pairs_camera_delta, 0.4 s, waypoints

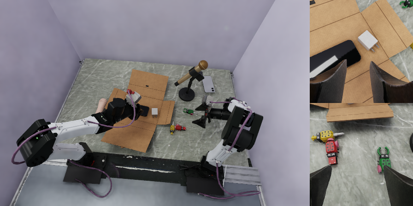R 231 70 942, -88 -7 47, 33 -80 50, 85. L -84 32 912, 64 -34 69, 73 54 -41, 36. Camera 924, 2 -53 -85

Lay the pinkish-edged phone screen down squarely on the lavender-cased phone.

R: position x=+114 y=-91 z=+42 rotation rx=-5.4 ry=+16.5 rz=+22.6 grip=+2 | L: position x=+0 y=+0 z=+0 rotation rx=+0.0 ry=+0.0 rz=+0.0 grip=-1
